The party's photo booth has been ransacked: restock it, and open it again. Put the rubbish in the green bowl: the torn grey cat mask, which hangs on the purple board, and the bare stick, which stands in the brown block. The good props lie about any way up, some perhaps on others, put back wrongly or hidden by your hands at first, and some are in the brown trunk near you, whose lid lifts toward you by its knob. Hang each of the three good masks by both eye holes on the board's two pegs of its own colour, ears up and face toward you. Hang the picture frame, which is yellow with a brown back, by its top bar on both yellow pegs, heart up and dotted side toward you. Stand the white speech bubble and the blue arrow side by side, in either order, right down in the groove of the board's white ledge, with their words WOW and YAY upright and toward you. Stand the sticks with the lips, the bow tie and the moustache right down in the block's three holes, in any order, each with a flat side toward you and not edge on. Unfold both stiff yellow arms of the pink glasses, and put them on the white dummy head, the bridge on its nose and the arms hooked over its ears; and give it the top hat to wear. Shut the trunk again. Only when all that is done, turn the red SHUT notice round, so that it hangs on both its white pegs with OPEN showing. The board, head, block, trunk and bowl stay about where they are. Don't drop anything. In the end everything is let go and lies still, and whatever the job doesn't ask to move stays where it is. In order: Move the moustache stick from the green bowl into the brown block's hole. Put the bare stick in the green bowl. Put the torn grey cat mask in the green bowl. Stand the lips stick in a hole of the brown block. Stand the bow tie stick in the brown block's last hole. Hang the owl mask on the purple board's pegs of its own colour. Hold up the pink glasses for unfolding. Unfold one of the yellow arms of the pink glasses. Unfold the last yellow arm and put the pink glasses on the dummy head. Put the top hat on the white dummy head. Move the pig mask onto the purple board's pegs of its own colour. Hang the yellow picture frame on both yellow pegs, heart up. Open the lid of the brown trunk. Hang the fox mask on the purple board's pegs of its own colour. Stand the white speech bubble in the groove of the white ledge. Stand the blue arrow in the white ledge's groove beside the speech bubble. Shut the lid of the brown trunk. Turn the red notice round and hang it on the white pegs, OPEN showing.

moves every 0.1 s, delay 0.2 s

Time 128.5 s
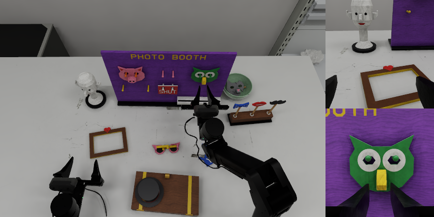C561 R538677372501480598600500499025 L427702311505511599600499495088

R486525477476487519500
R484528478472487522508
R484530478469489523508
R484530478468493523509
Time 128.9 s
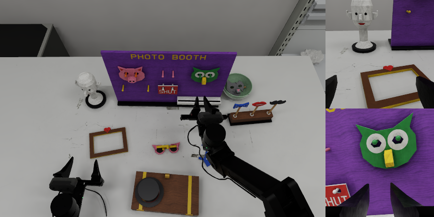C561 R535680364493497600598517508025 L427702311505511599600499495088

R484526478467496523505
R484525478467500522507
R486524477466502521505
R486523477466505519507
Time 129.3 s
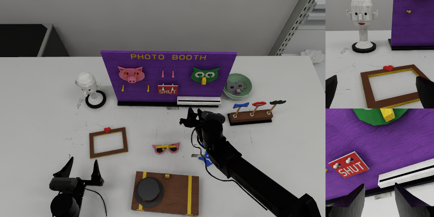C561 R528691355478534591586550502038 L427702311505511599600499495088

R487524477465508518505
R488524476465511516507
R489523476465513514505
R489521477465515512509
